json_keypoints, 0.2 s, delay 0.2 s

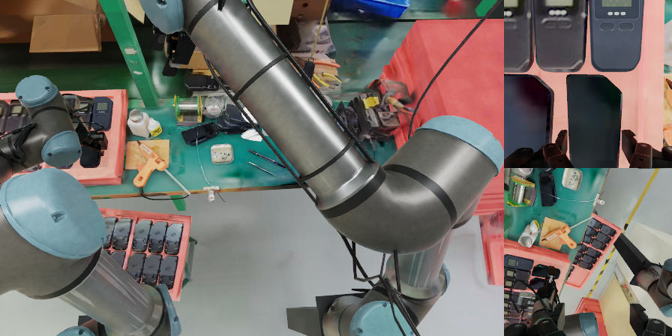R 512 106 506, -30 41 -86, -92 -35 16, 72. L 526 392 93, -1 0 -100, 0 -100 0, 63. Camera 69 -2 1035, 37 -8 -92, -8 -100 5
{"right": {"points": [548.1, 57.1, 609.2, 554.5, 122.4, 498.6, 469.4, 89.8, 513.0]}, "left": {"points": [526.7, 392.2, 212.9, 525.9, 350.9, 92.8, 526.0, 434.1, 93.0]}}

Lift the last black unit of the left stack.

{"right": {"points": [548.2, 57.1, 609.0, 554.7, 122.4, 498.4, 469.3, 89.7, 512.8]}, "left": {"points": [526.3, 443.5, 273.0, 526.4, 393.6, 152.9, 526.6, 493.8, 153.1]}}
